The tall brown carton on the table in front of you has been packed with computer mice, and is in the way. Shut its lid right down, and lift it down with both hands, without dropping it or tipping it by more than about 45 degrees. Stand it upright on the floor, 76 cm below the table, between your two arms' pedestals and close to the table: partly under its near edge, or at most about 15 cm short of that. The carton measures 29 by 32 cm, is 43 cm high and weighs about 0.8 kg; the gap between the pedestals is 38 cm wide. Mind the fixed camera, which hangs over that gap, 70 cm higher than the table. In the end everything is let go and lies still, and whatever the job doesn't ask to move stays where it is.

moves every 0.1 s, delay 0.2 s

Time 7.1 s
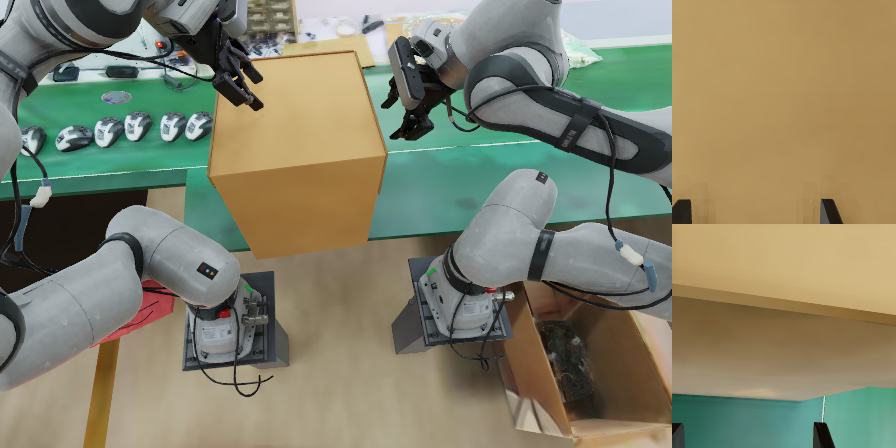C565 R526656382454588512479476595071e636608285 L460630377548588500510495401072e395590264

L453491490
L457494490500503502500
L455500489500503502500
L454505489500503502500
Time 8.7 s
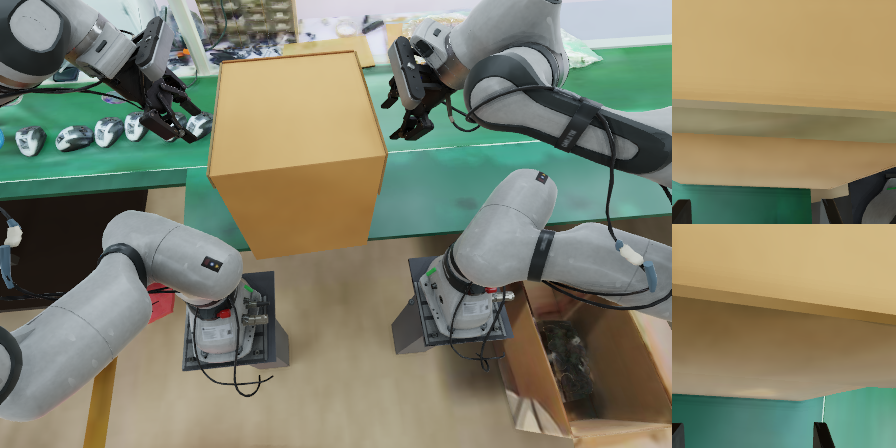C565 R526656382454588512479476595071e636608285 L428647369547588497507492401072e393600253

L496514499503501500500
L496512499
L497512499
L497512499
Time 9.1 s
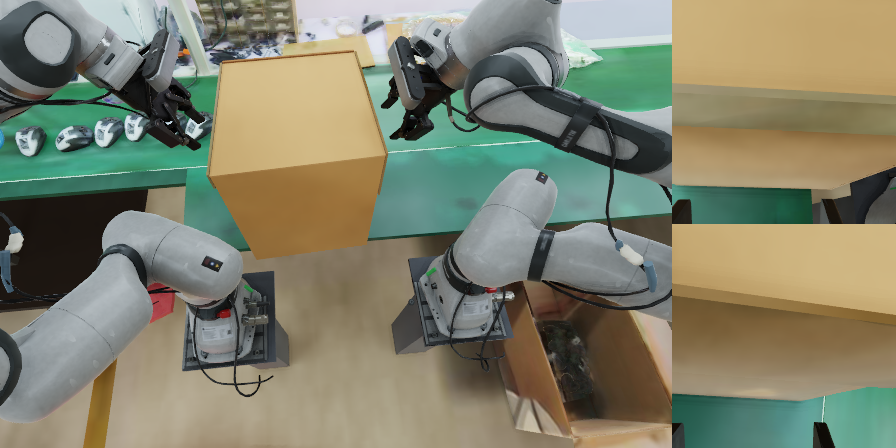C565 R526656382454588512479476595071e636608285 L428651369548588497507492401072e393601252

L497512499
L496510499
L496507499
L495504500
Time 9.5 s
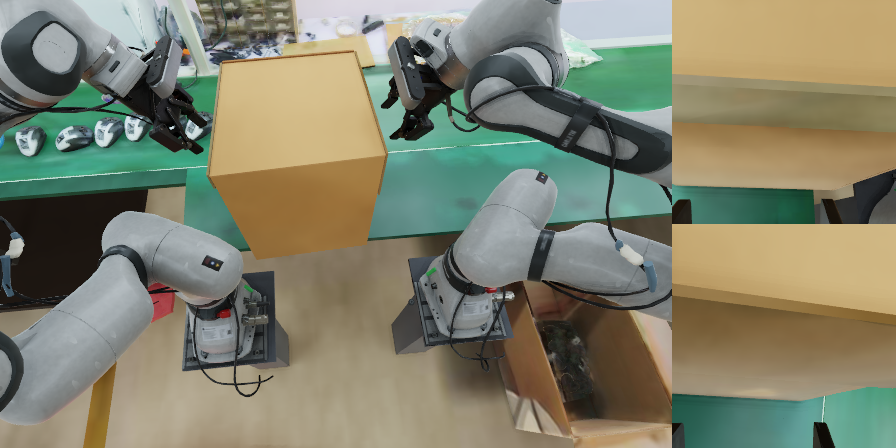C565 R526656382454588512479476595071e636608285 L429653368548588497507493400072e393601252

L495503500
L495502500
L495502500
L495502500
L495503500
L495503500
L496502500
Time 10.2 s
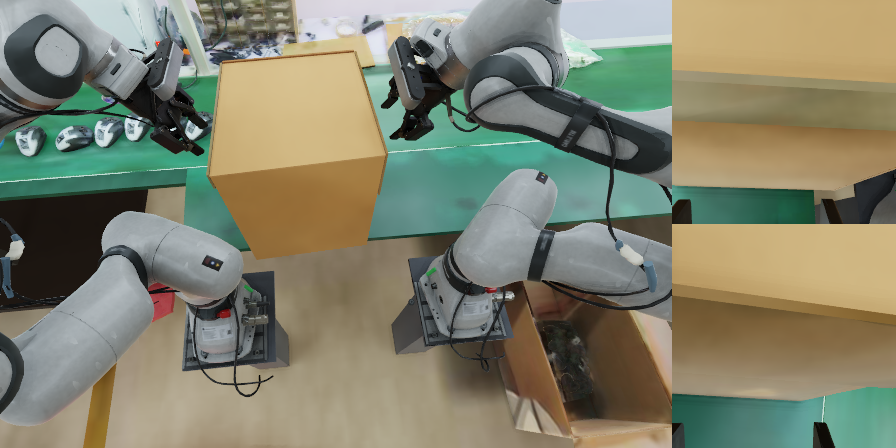C565 R526656382454588512479476595071e636608285 L429654368548588497507493400072e393602251

L497502500
L498502500
L498502500
L498502500
L497502500
L497501500
L498501500
L498501500
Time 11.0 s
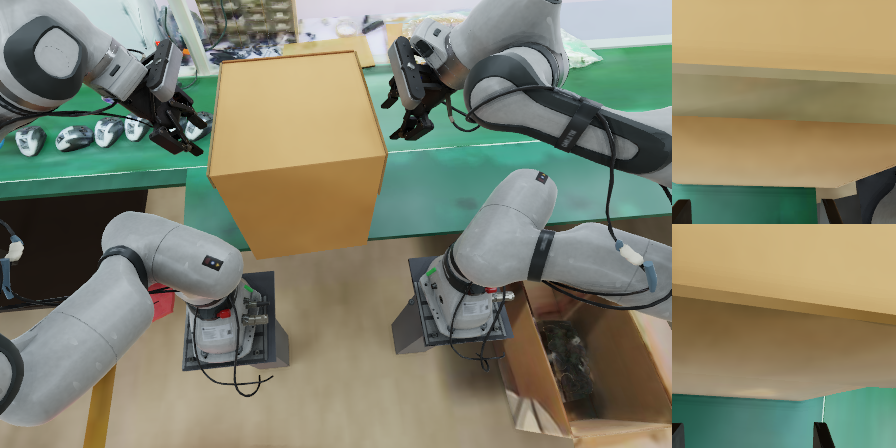C565 R526656382454588512479476595071e636608285 L428654368547588498506494400072e393602251

L498501500
L498501500
L498501500
hold
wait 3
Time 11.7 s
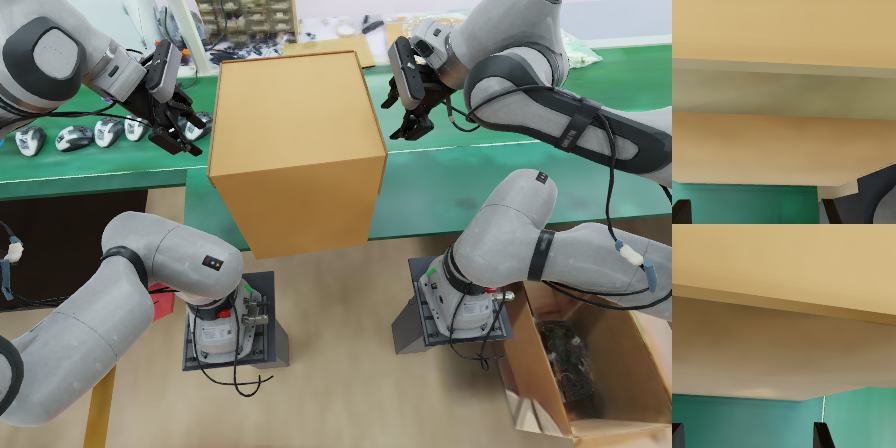C565 R526656382454588512479476595071e636608285 L428654368547588498506495400072e393602251

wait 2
R495499500 L507501501
R490499499500501500500 L513501502
R484498499 L521501503
R479497500500503500500 L527499504
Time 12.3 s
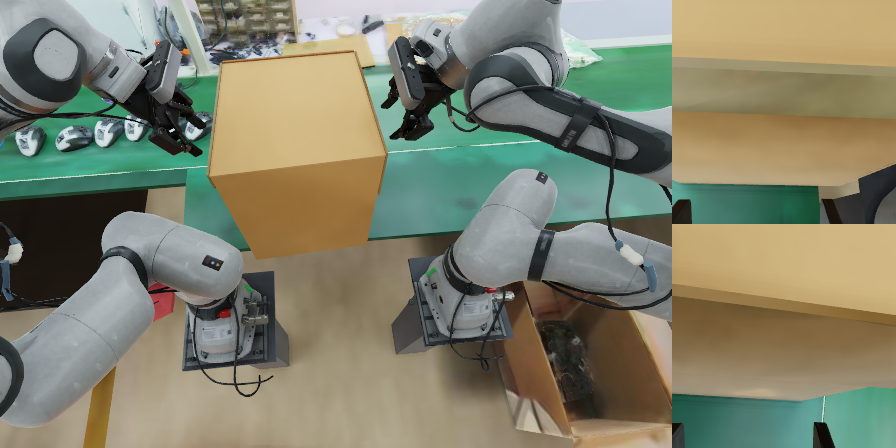C565 R526656382454588512479476595071e636608285 L428655369547588499506495400072e393603251

R477497501499504500500 L529497504
R478497502499504500500 L529496503
R479497502499504501500 L526496503497499499500
R480497502499504501500 L525496502497499499500
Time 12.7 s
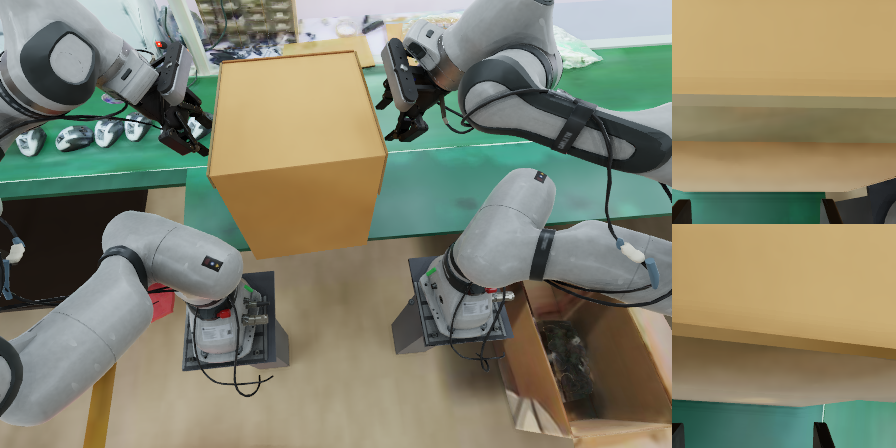C565 R522656381454588512478475594071e636606288 L433656370547588500504497400072e392602251

R480496500499503502500 L524495501496499498500
R480495499499503503500 L524495501496498498500
R478494497499502504500 L526494500496498497500
R476494496498501505500 L529494500496499496500
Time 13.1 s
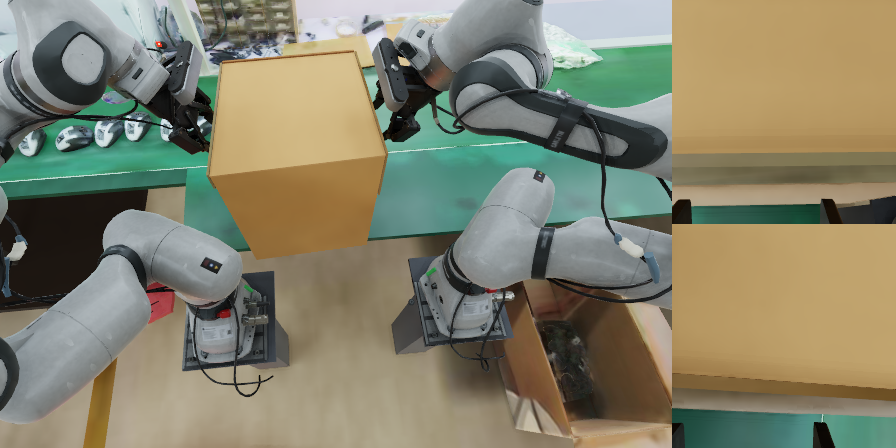C565 R519655381454588513479475595071e635604290 L437656370548588499503497400072e391602252

R473493494498501505500 L532494499496499495500
R467492492498500507500 L539493498496500493500
R466484493499500507500 L540485499496500493500
R466476493499499508500 L540478499497500493500
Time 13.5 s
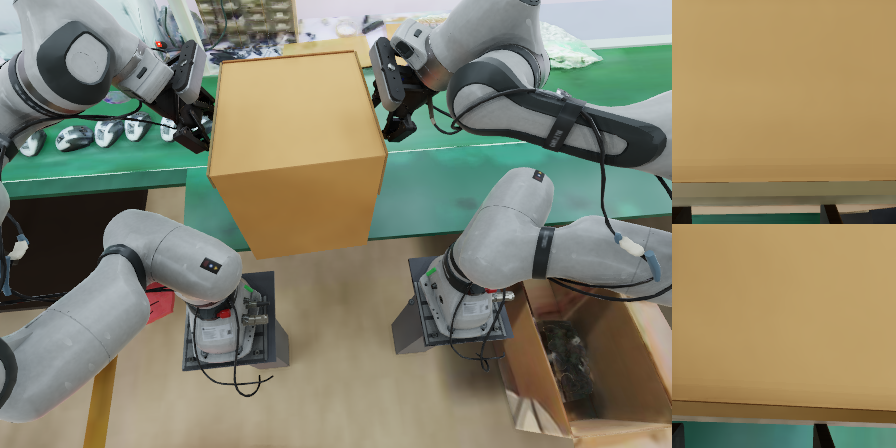C565 R517655380453588512480476595071e635604290 L439655370548588499504497400072e391602252

R466465494500499508500 L540466500497501493500
R465454495500498508500 L541455502498502492500
R466450496500498508500 L542449503498502492500
R466450497499498507500 L543447504497502493500
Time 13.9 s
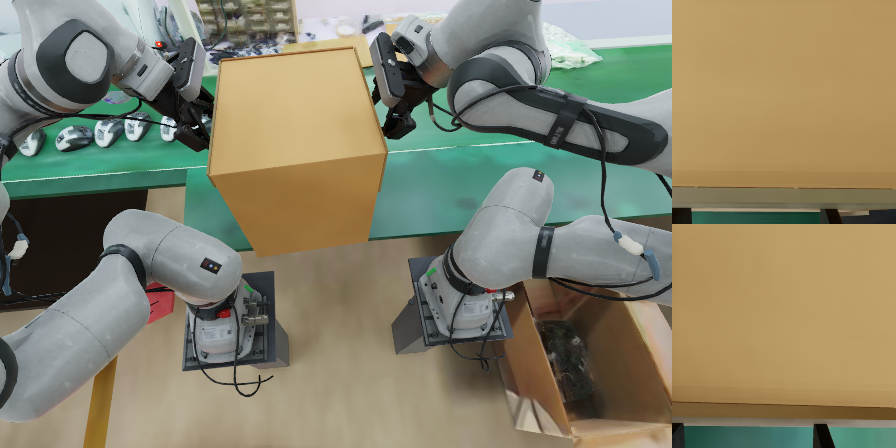C565 R517651382453587514481475595071e635603291 L439653371548588501506498400072e391601253

R467458497498498507500 L544453504495502493500
R467465498497498507500 L544458505495502493500
R466474495497498507500 L544467502494502493500
R465480493497498507500 L543473499494502493500
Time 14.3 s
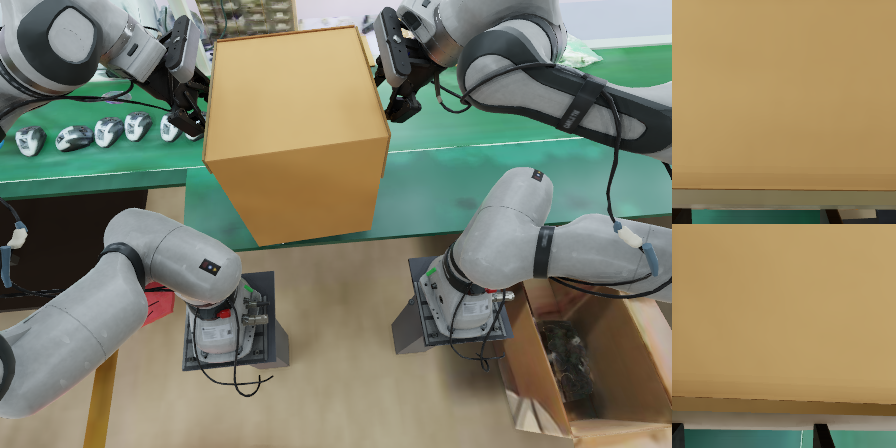C565 R518643384452586515481473595071e635602292 L439645374549587502505500400072e391600255

R465483490497498507500 L542476496494502493500
R464484489497497507500 L542477494495502493500
R464484489498497507500 L542477494495502493500
R464484488498497507500 L542477494495502493500
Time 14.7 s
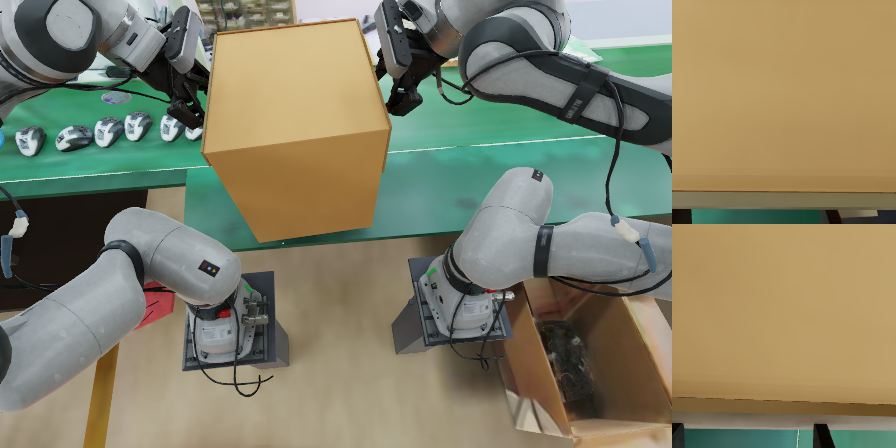C565 R518641385453587515482474595071e634601292 L439643376548588501505499400072e390598257

R464485488498497507500 L542477493495502493500
R465485488498497507500 L542477493495502492500
R464485496498495507500 L546474497495499492500
R463485504497492507500 L549471500496496492500
R464485518497487507500 L552470506496491492500
R463484529497483507500 L555471512497488492500
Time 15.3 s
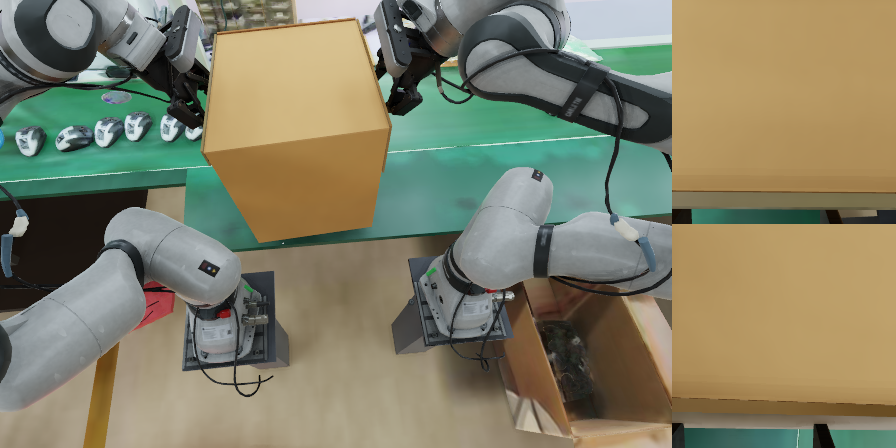C565 R518641386452587514481474595071e633599295 L440643376548588502506499400072e391598257

R461485523498485506500 L553473511497490492500
R460485525498484505500 L551475514498488492500
R460485526498483504500 L550477515498487492500
R461485522498484504500 L549477514499488492500
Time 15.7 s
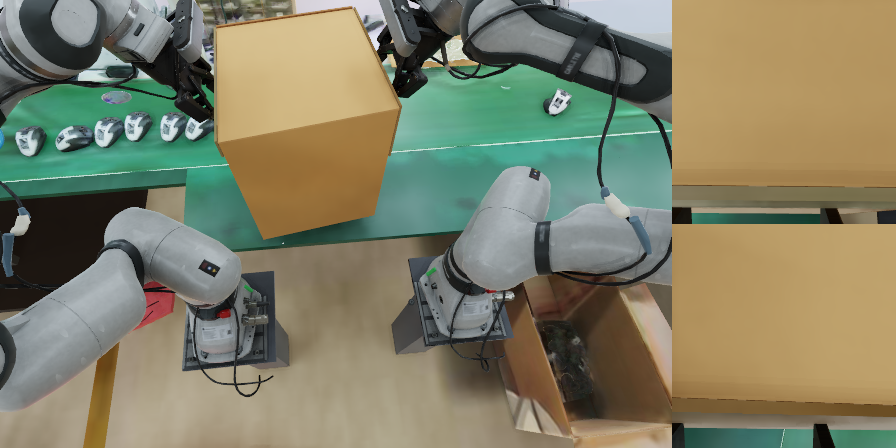C565 R519640396450586508472475593071e632595302 L442641378548588506516498401072e392597257

R461485525498483503500 L550479516499487493500
R461485526498482503500 L549480518499485493500
R461485521498483504500 L548480517499487493500
R461485523498482504500 L547481520500486493500
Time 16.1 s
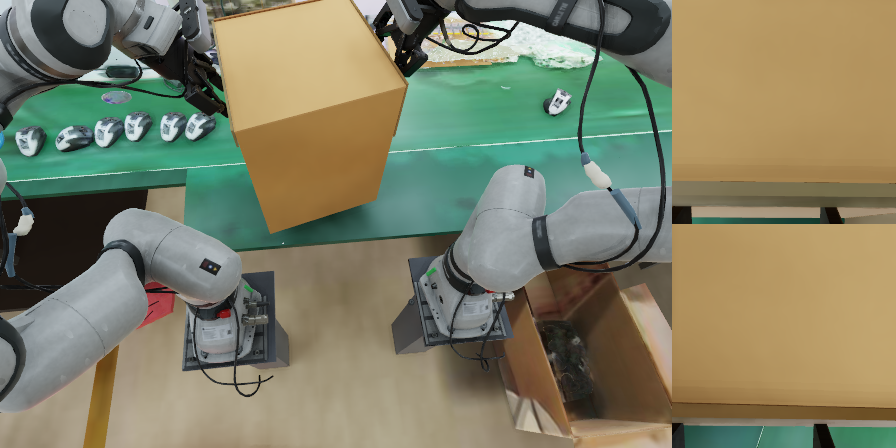C565 R520640410450586501460476588071e626588315 L446639382547588512529498404072e395596257

R460484524497480505500 L547481521500485493500
R460483518497482505500 L545482520500486493500
R459483520497481506500 L545482522500485494500
R458482522497480506500 L544482524500484494500
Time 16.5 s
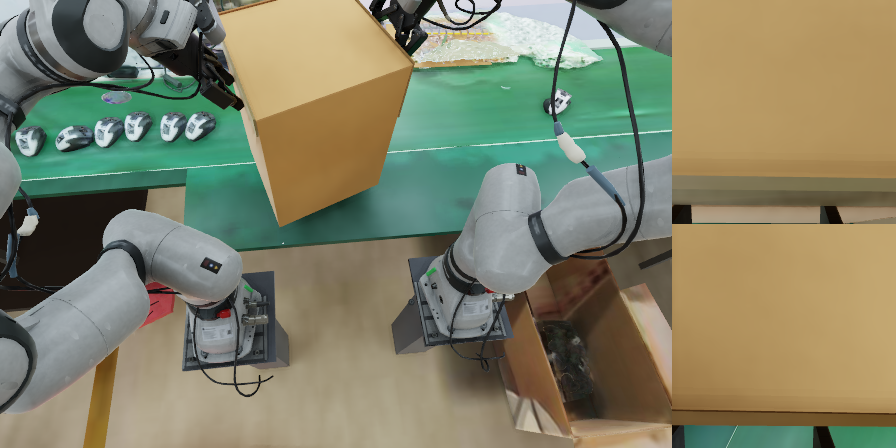C565 R520641421451587496450476584071e621584326 L449638385545587518539498408072e398595256

R458482517497481506500 L543482524500486494500
R457483519496481506500 L543482526501485494500
R457483521496480505500 L544483529501484494500
R457482517496482505500 L543483528501485494500
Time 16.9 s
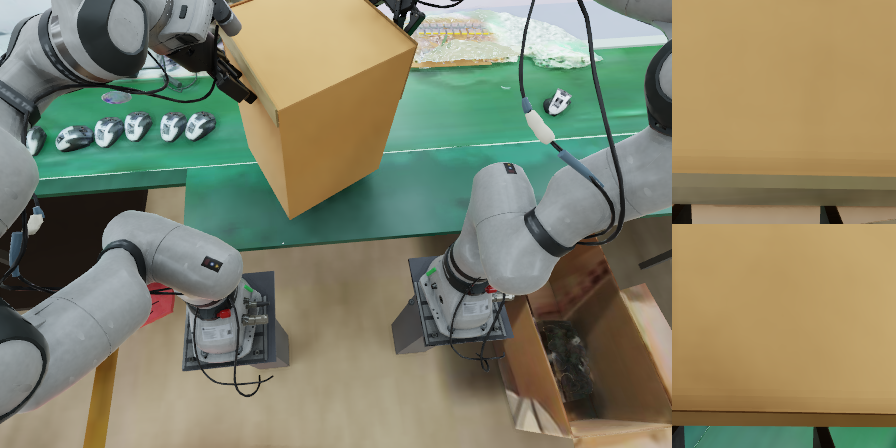C565 R519642435452587488439477576071e610581340 L454638389542588524552498415072e401593257

R456483519497481505500 L544484531502484494500
R456482520497480505500 L546485533502483493500
R457481512496482506500 L543485531502486493500
R458487512495480507500 L544490533502485493500
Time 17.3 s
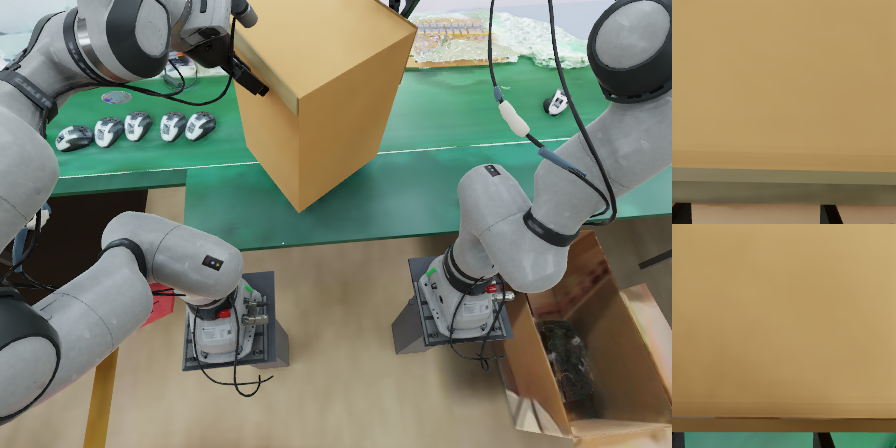C565 R517643446455588482430478568071e600582351 L458638393539587529562498422072e405591258

R458493513494478508500 L545494537502484494500
R458493504493481509500 L541492534503486494500
R458499500492483511500 L538497534503487494500
R458501495492485511500 L536499533504488493500
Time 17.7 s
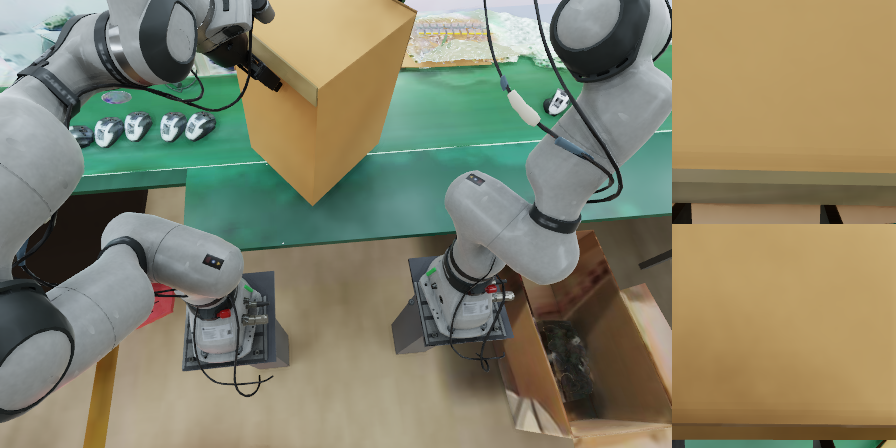C565 R516645457462590479422480559071e595587364 L464640397535587533571498430072e409588260

R460494488492487510500 L533495530504491493500
R461492483493488509500 L529498527503492494500
R462490479494489508500 L526498525503494494500
R465491476494489507500 L526501523503494495500
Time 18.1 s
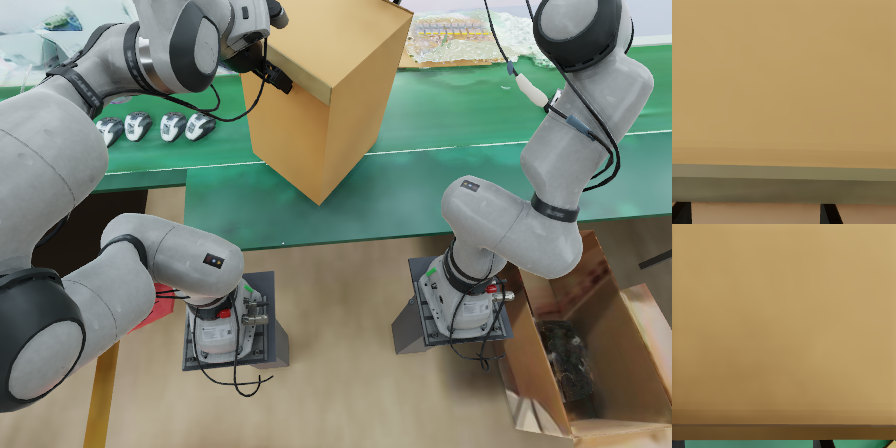C565 R514652465461588474418480554071e594596376 L467645401533587536576498436072e411586262

R500500500500500500500 L500500500500500500500
R500500500500500500500 L500500500
R502498503 L506492502
R498494502 L506493501
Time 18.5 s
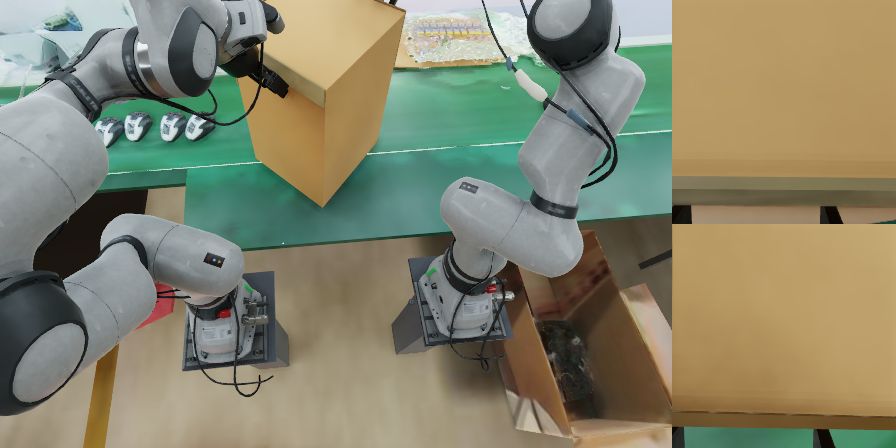C565 R513654464462588471416480551071e593599378 L464647400531588536577498436072e412586261

R496492502 L506493501
R496491501 L506494501
R496491501 L506495501
R496491501 L506495501
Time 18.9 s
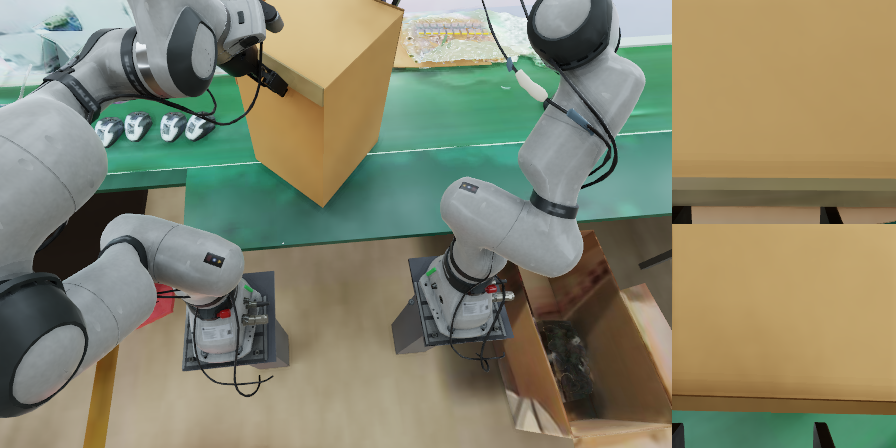C565 R513655464462588471416481551071e594599379 L464646400531588536577498436072e412586261

R496491501 L507495501
R497491503 L505498499
R498491504 L503501497
R500491506 L500505493
R502491509 L498509490
R511490506503505501500 L496511487
R520490503504509501500 L495512486
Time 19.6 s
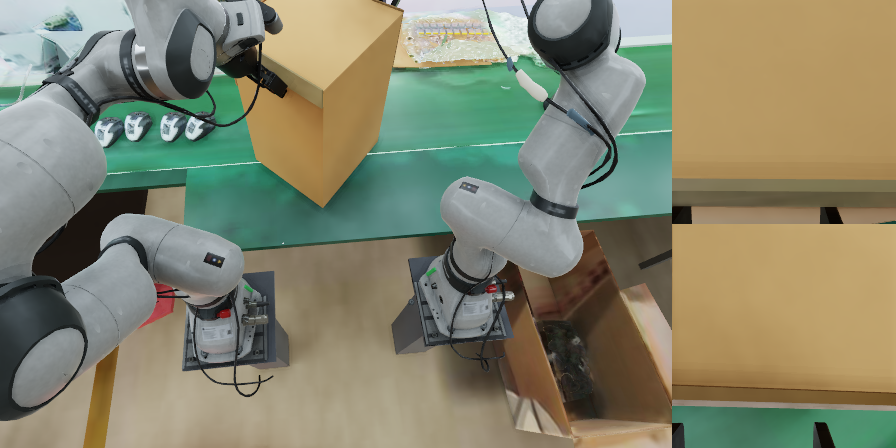C565 R514655465462588472417480552071e595599378 L464647398532588536577498436072e411588259

R532489497506514501500 L493510483
R540490491508519501500 L491508481
R530493489506516500500 L493505485
R531497483506517498500 L485500489502504501500
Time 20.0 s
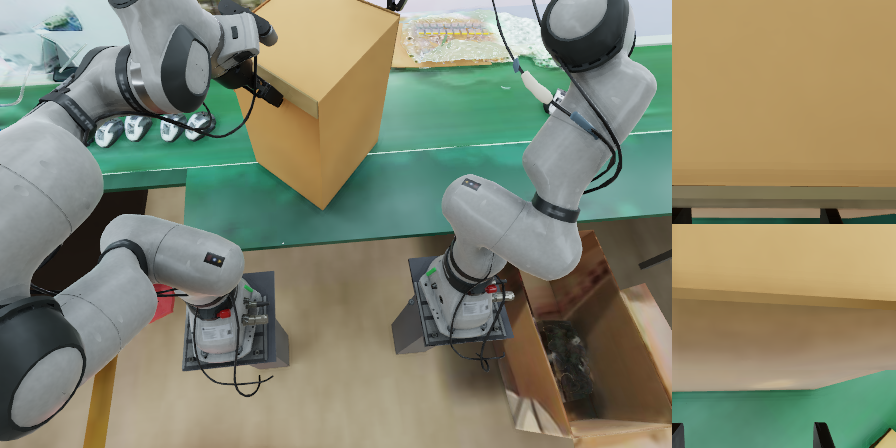C565 R522651467457588479422476558071e600596372 L461651394532588536577498436072e410591255

R529500481507519498500 L477496493504508501500
R519502484506516498500 L481497494502507501500
R526504482506518497500 L474498496504510501500
R529506482506519497500 L467498498506514502500
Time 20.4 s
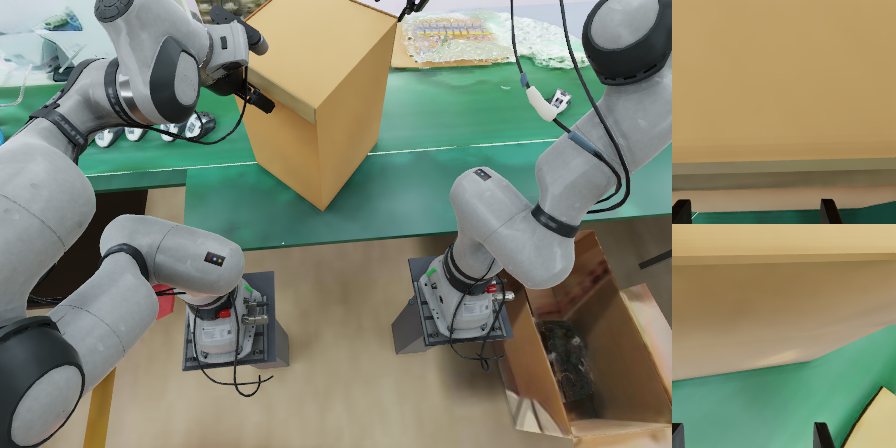C565 R531648463454588490431471566071e606589360 L456650393532587538575501433072e409594252

R522507485505516498500 L472499498505513502500
R526507483505518499500 L469498502506514502500
R527507482506520500500 L467498505508516503500
R520505485505516501500 L474498505506514502500
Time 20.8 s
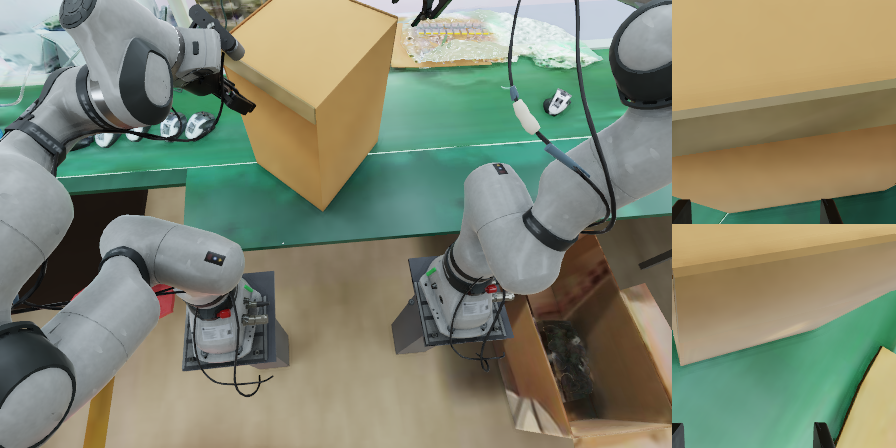C565 R540647459455589502441469574071e608582344 L447650394535585540566508426072e406598249

R518504478506517501500 L471497509507515502500
R515502472507518502500 L469495514508516503500
R508501474506515503500 L476494514506513502500
R501500466507515504500 L475493519507515502500
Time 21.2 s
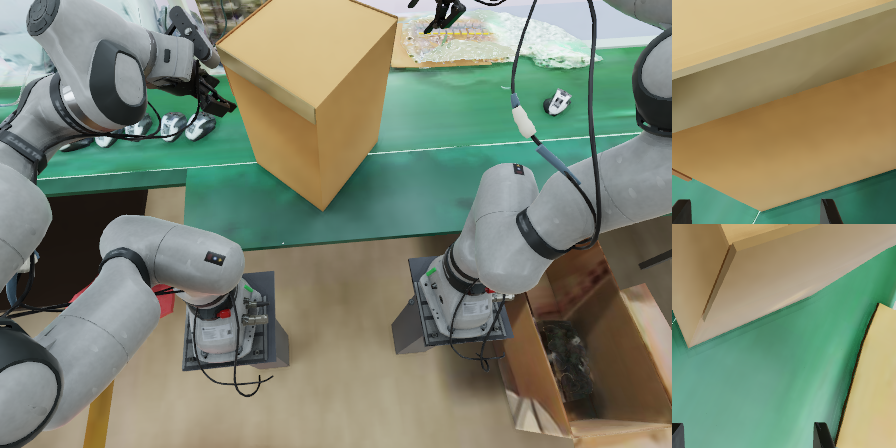C565 R549648454460590515455466582071e611580329 L435650396539582542552518417072e402600249

R494500461508517505500 L473493524508517503500
R491501466507514504500 L479495523506514503500
R486502462508515504500 L481496531506515503500
R483502459508517504500 L482496538507517504500
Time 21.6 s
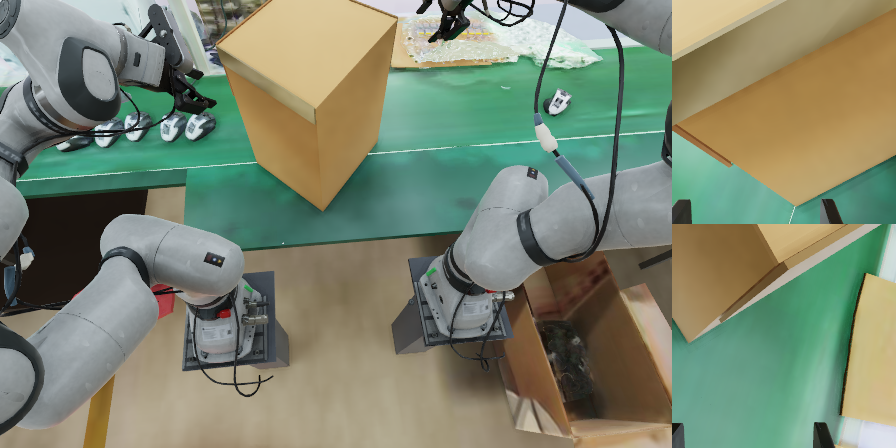C565 R551647447462589525466461585071e615581317 L427649399542579544541527413072e398600251

R485503466507515503500 L487497534505513503500
R483504464507516503500 L493497541505514504500
R481505463508518503500 L499498547507516505500
R485505470506514502500 L501498540505513505500
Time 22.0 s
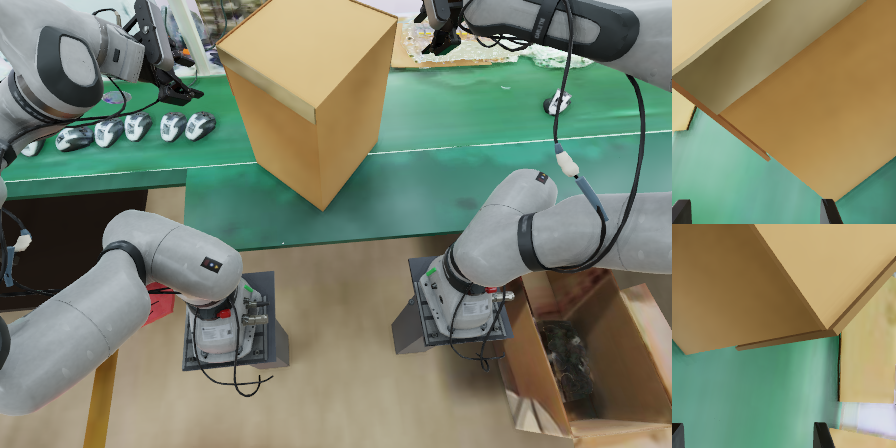C565 R547646437465586537479455587071e617584304 L421648406547576545527536411072e391598258

R483506467507515502500 L507499543506515505500
R481506466508518503500 L511499546507516505500
R485506472507515503500 L510498539506513504500
R483507469507516502500 L515499541506514504500
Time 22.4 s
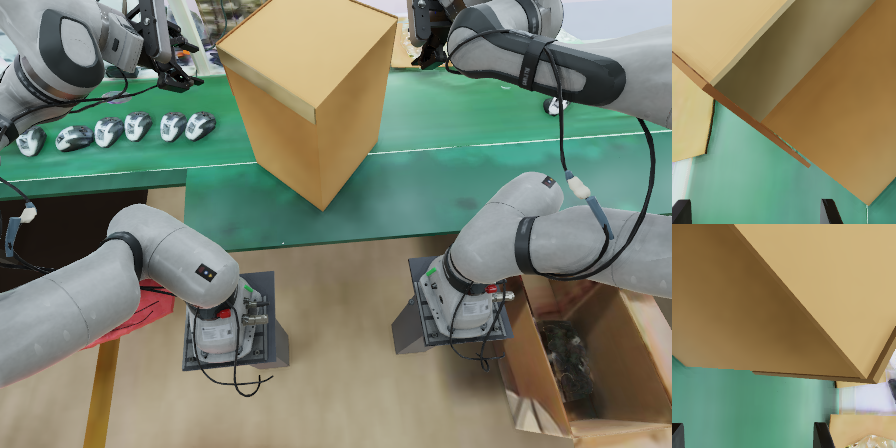C565 R540646427472583548494449586071e615587292 L422648418552574544510545411072e383594270

R482506468507518502500 L519498543508516505500
R486506474506515502500 L516498536506513504500
R485506473507516502500 L520498539507514504500
R484506472508518502500 L523497541508515504500
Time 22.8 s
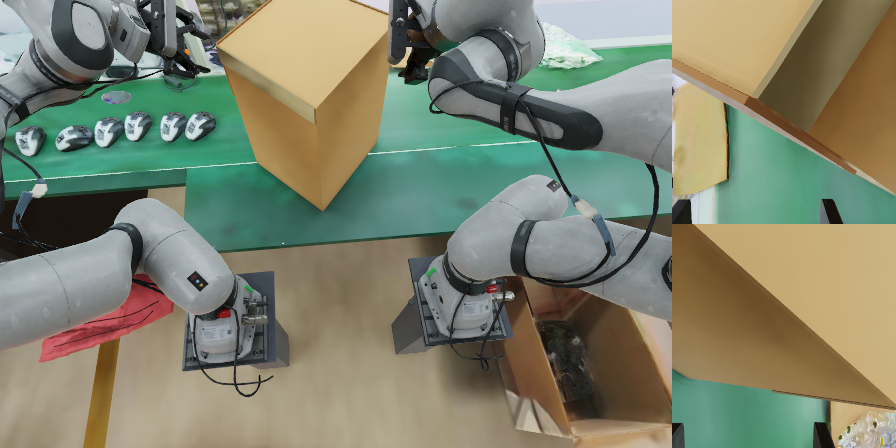C565 R534646418480580556506443582071e611589282 L426648428556572542496553415072e378592282

R488506477507515502500 L520497535507513503500
R486506476507516501500 L523497536507513503500
R488506477507516501500 L523496535507513503500e505491545
R489506478506516501500 L522496533507513503500
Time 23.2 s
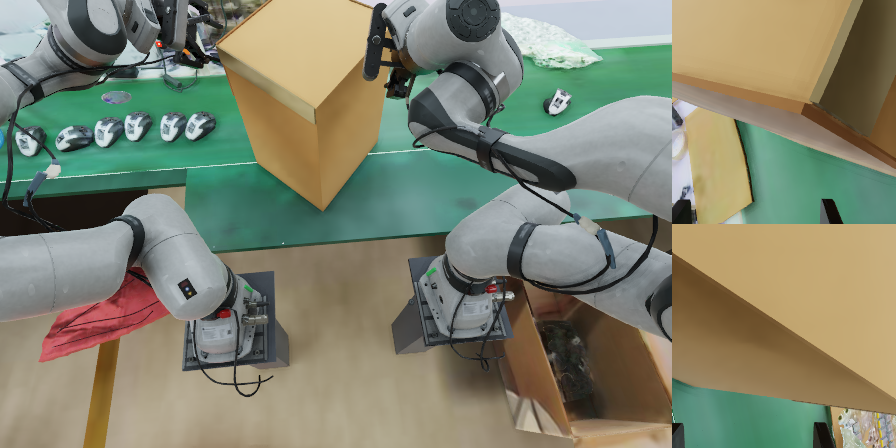C565 R528646411486576563517439577071e607592274 L431648436559570540484559421072e375591292

R492507480505516501500e488511482 L521495531507512503500
R496507483504515501500e489509485 L519495528506511503500
R498506486504514501500 L517494525506510502500
R499505489504512500500 L515494521505509502500
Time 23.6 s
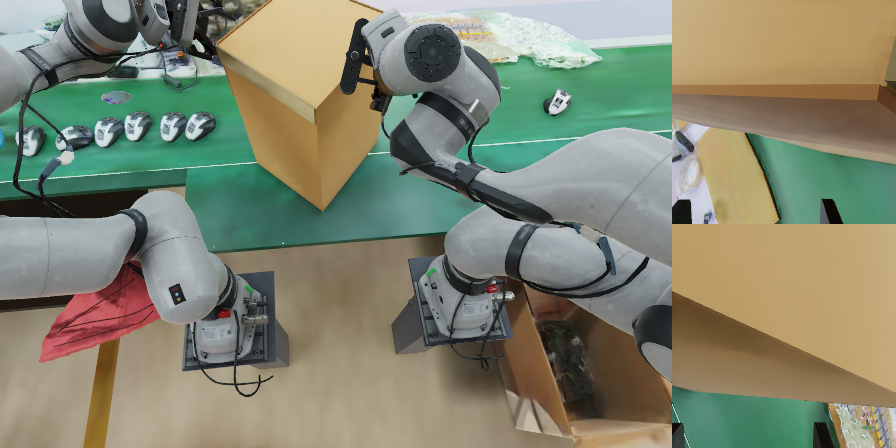C565 R522647404495572569528434570071e603595269 L436649444562569537470564430072e373591303

R501503493503511500500 L512494518503507501500
R502502495503510500500 L511494516503506501500
R502501496502509500500 L511494514503506501500
R501501495502509500500 L511494513503506501500
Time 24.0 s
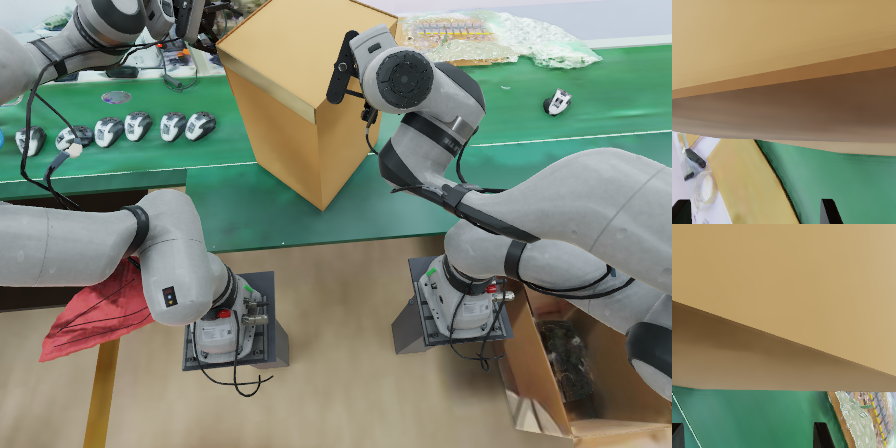C565 R520648400501569572534432565071e601596266 L439649448564568536464567435072e373592308

R500501495502509501500 L512494513503507501500
R500501496501508501500 L510494511502506501500
R502501498501506501500e494499499 L508494509501504501500
R503502500500505501500 L507493507
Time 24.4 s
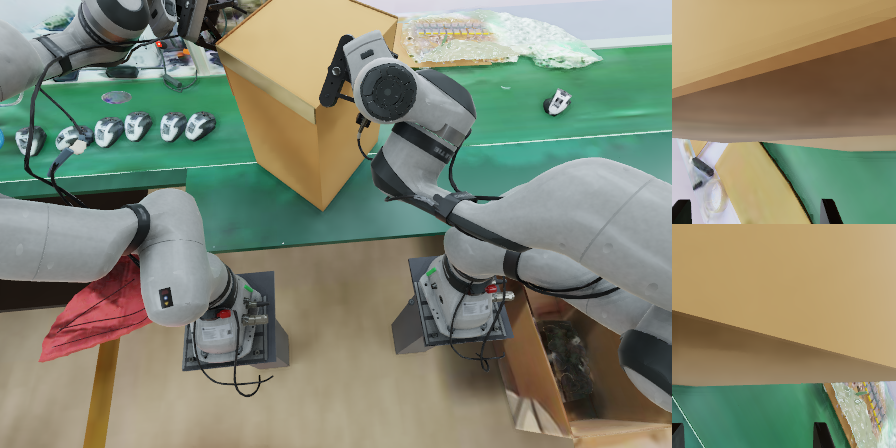C565 R518647398506567574538430560071e599596265 L441649451565568535460569440072e372592312

R504502501499504500500 L505493505
R503502501499503500500 L505494504
R503502501 L504494504
R503503501 L505495504
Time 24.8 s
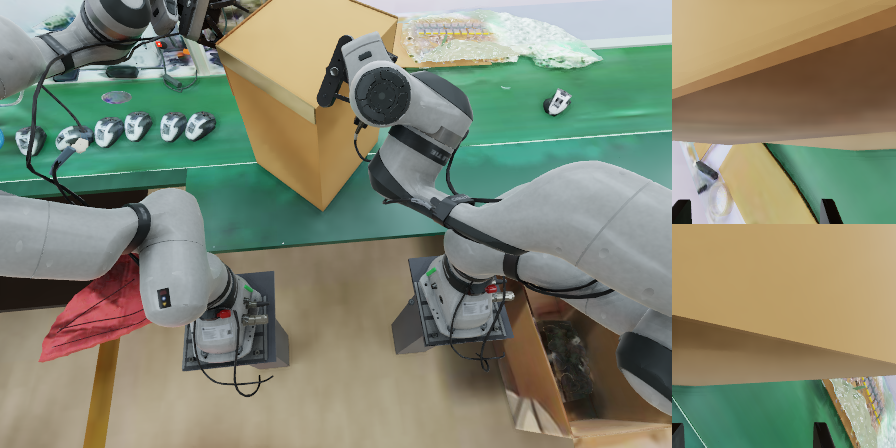C565 R519647398507567574540430559071e598597265 L441649452565567535459570442072e372592313

R503503501 L505495504
R503503501 L505495504
R503503501 L505495504
R503503501 L505495504
R503503501 L504495503
R502503501 L502497502
R501502501 L501498501
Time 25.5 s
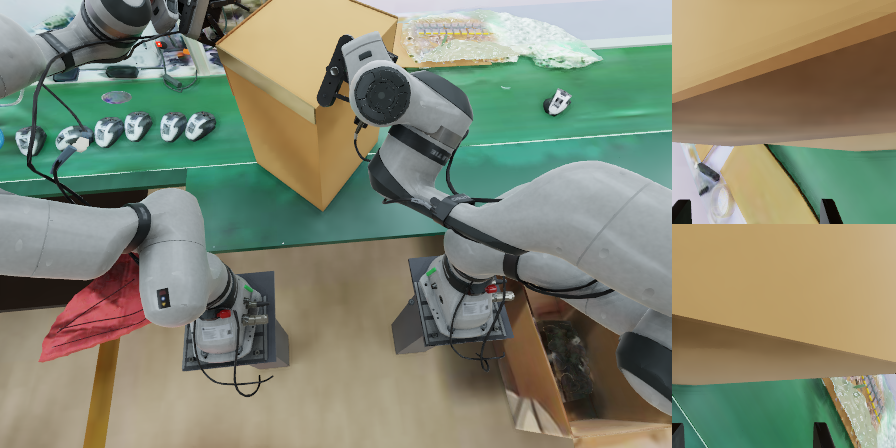C565 R519647398507567574540430559071e598597265 L442648452565567534458570442072e372592314

L500500501
hold
hold
hold
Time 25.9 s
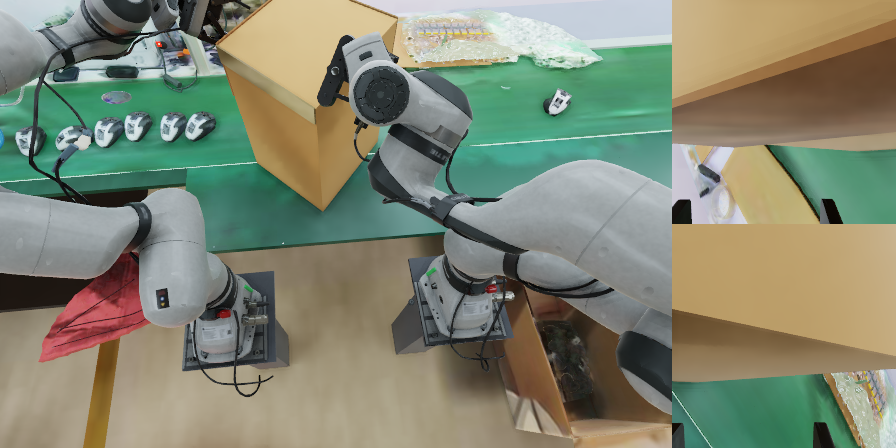C565 R519648398508567574541431559071e598596265 L442648453565568534458570442072e373592314

hold
hold
hold
hold
